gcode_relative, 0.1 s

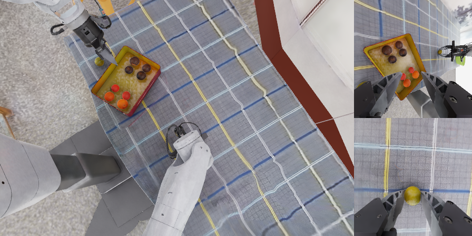R 427 -148 19, 6 17 -98, 100 -1 6, 33. L 347 234 153, 17 -55 -82, -4 -84 55, 46. Camera 360 -189 878, 10 17 -98, 86 -51 0

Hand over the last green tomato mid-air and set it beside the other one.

T1 G91 G1 X-0.4 Y0.1 Z4.4 A0.0 B0.0 C0.0 S27.5
T2 G91 G1 X6.6 Y-10.3 Z6.2 A-2.6 B-0.6 C-1.2 S46.7
